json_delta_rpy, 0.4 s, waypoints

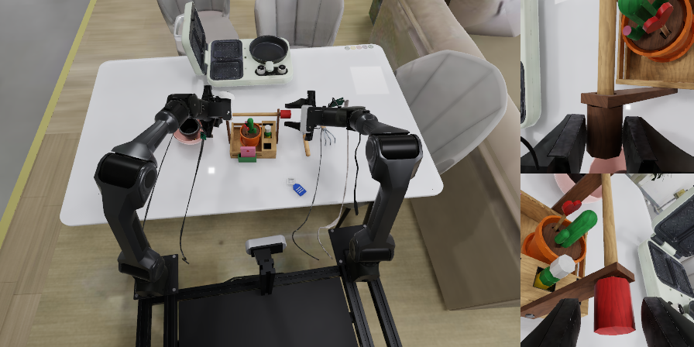R 447 -131 147, 45 81 -38, 72 -7 69, 40. L 462 99 152, 53 -30 -79, -82 7 -57, 24. Camera -188 3 885, 50 -3 -87, -7 -100 -1

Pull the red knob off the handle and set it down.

{"right": {"position": {"x": 3.1, "y": 1.3, "z": 0.9}, "rotation": {"roll": -0.4, "pitch": -0.8, "yaw": 0.3}, "grip": 0.47}, "left": {"position": {"x": 0.0, "y": 0.1, "z": 0.1}, "grip": 0.15}}
